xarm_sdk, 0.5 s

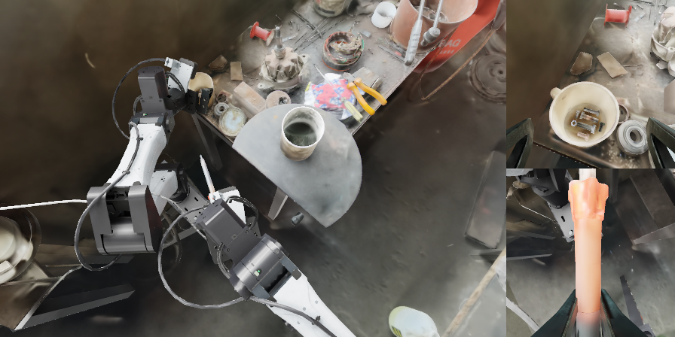R 12 31 186, 1 43 -90, 87 -45 -21, 18. L 244 384 120, 79 27 -55, 32 -95 1, 98. Camera 9 -56 849, 22 20 -96, 67 -74 0
right.set_servo_cartesian([12.5, 30.7, 186.5, -167.0, -22.4, 57.6])
right.set_gripper_position(155)
left.set_servo_cartesian([244.3, 384.4, 120.0, 179.4, -56.8, 19.4])
left.set_gripper_position(850)

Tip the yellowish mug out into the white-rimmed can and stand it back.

right.set_servo_cartesian([13.8, 27.6, 185.4, -167.3, -23.4, 57.7])
right.set_gripper_position(35)
left.set_servo_cartesian([244.3, 384.2, 119.8, 179.3, -56.7, 19.4])
